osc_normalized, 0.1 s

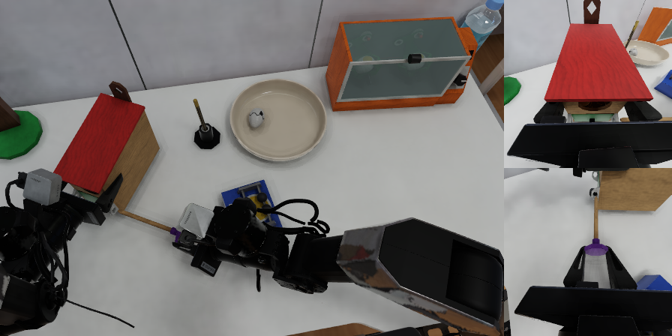R 282 137 49, 43 76 -48, 87 -49 0, 36. L 408 273 96, 85 -49 -19, -50 -87 1, 84. Camera 82 49 673, 44 -8 -89, -18 -98 0

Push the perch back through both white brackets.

[0.002, -0.001, 0.004, 0.000, 0.000, 0.000, 0.39, 0.000, 0.000, 0.000, 0.000, 0.000, 0.000, -0.04]
